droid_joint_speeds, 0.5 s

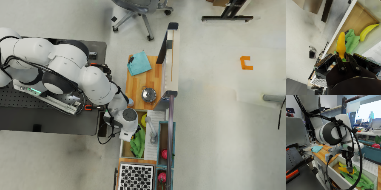R joints -2 61 -18 -106 0 169 48, 538 -254 33, -2 -27 -96, 85 50 -16, 25. Camera 620 -272 1318, -2 22 -98, 99 10 0

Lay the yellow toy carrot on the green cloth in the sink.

[0.02, 0.33, -0.13, 0.39, 0.06, -0.20, 0.23, 1.00]
